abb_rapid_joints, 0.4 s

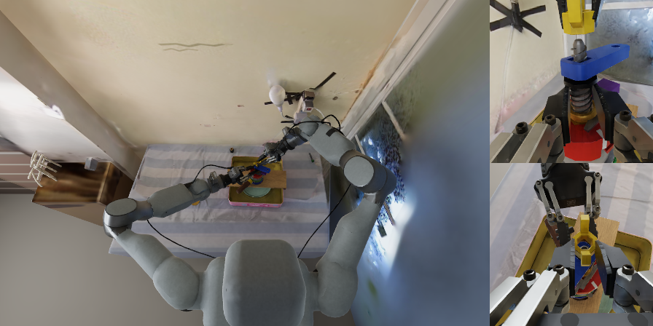R joints 57 68 -122 68 93 18 -68, 522 -25 275, -19 68 -70, 96 26 -1, 21. L joints -17 -39 86 -97 -74 -26 13, 519 -15 213, 42 -89 -17, -90 -43 0, 20. Camera 36 25 1293, 43 1 -90, 0 -100 -1
T_ROB_R: MoveAbsJ [56.8,68.4,-121.7,68.3,93.0,17.9,-67.9], vmax, fine, tool0;
T_ROB_R: g_MoveTo 20.6;
T_ROB_L: MoveAbsJ [-17.0,-38.9,86.3,-97.2,-74.0,-26.3,12.7], vmax, fine, tool0;
T_ROB_L: g_MoveTo 19.6;

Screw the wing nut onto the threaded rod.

T_ROB_R: MoveAbsJ [56.3,68.4,-121.7,68.1,92.9,18.3,-67.4], vmax, fine, tool0;
T_ROB_R: g_MoveTo 6.2;
T_ROB_L: g_MoveTo 4.4;
